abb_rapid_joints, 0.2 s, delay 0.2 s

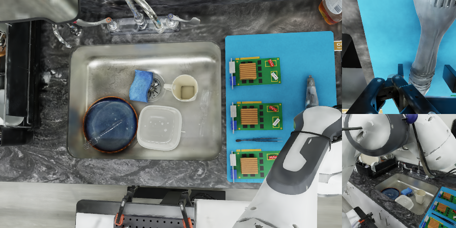R joints -37 34 -12 -104 49 145 -88, 504 -497 27, 42 2 -91, -3 100 0, 60. Camera 444 -185 865, 8 13 -99, 2 -99 -13
MoveAbsJ [-37.4,34.0,-11.8,-103.8,48.6,144.9,-88.0], vmax, fine, tool0;
g_MoveTo 60.3;

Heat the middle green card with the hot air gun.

MoveAbsJ [-37.4,33.9,-11.8,-103.8,48.6,144.9,-88.0], vmax, fine, tool0;
g_MoveTo 20.4;
